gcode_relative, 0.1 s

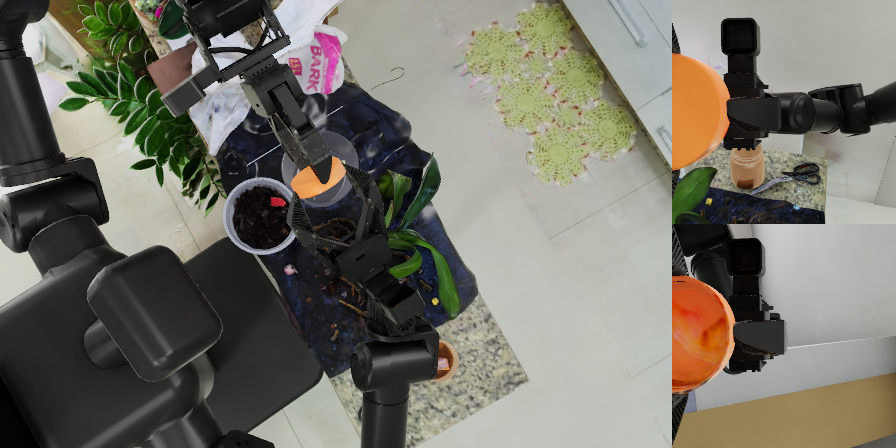R 356 44 400, 5 87 50, 100 0 -9, 73. L 357 33 395, -4 -86 -50, -8 50 -86, 74. Camera 271 -133 1198, 8 13 -99, 83 -55 0

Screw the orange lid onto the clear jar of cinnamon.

T1 G91 G1 X0.0 Y0.0 Z0.0 A0.0 B0.0 C0.0 S94.6
T2 G91 G1 X-0.1 Y0.0 Z-0.9 A0.0 B0.0 C0.0 S54.9
